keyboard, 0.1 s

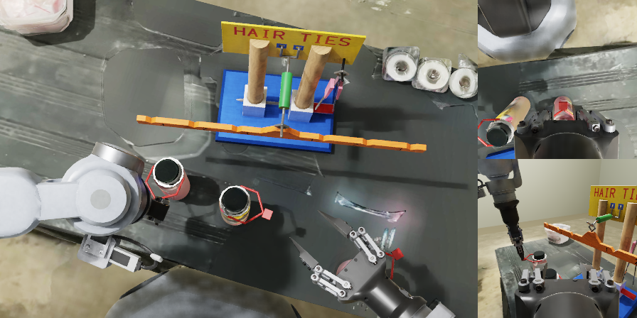R 104 865 90, -67 29 69, 72 1 69, 58. L -146 965 141, 4 99 11, -93 0 37, 31. Camera 1134, 0 98 22, 100 0 0

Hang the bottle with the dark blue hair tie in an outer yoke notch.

L> d1 f3 x1
